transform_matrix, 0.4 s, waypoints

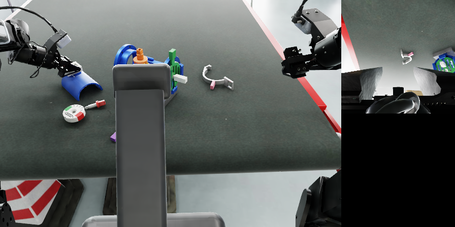R 315 -308 203, 62 16 -77, -26 96 -1, 59. L 589 279 65, 51 -61 -60, 76 64 0, 44. Camera -163 -18 507, 75 -2 -66, -3 -100 -1
right matrix: -0.737 -0.264 0.622 0.315 -0.207 0.965 0.164 -0.308 -0.644 -0.008 -0.765 0.203; gripper: 0.059
left matrix: -0.390 0.764 0.514 0.589 0.460 0.645 -0.610 0.279 -0.798 -0.001 -0.603 0.065; gripper: 0.044

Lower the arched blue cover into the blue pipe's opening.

right matrix: -0.738 -0.263 0.622 0.315 -0.205 0.965 0.164 -0.308 -0.643 -0.006 -0.766 0.203; gripper: 0.060
left matrix: -0.399 0.759 0.515 0.589 0.463 0.651 -0.601 0.282 -0.791 -0.001 -0.611 0.071; gripper: 0.000
